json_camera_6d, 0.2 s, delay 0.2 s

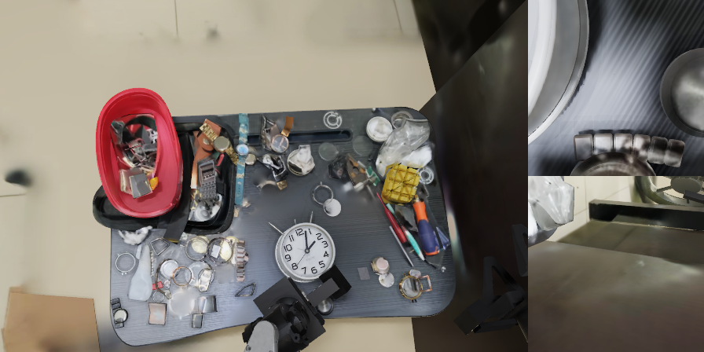R 339 103 618, -14 -78 62, 4 -63 -78, 89. L 55 224 768, 18 9 98, 59 79 -18, 45. Camera 806, 10 -29 -95
{"right": {"position": [0.339, 0.103, 0.618], "rotation": [-0.990, 0.080, -0.119, 0.043, -0.626, -0.779], "gripper": 0.089}, "left": {"position": [0.055, 0.224, 0.768], "rotation": [0.787, -0.611, -0.090, 0.590, 0.787, -0.182], "gripper": 0.045}}

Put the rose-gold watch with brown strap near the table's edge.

{"right": {"position": [0.339, 0.103, 0.618], "rotation": [-0.990, 0.080, -0.119, 0.043, -0.626, -0.778], "gripper": 0.089}, "left": {"position": [0.059, 0.202, 0.722], "rotation": [0.756, -0.651, -0.075, 0.633, 0.755, -0.170], "gripper": 0.046}}
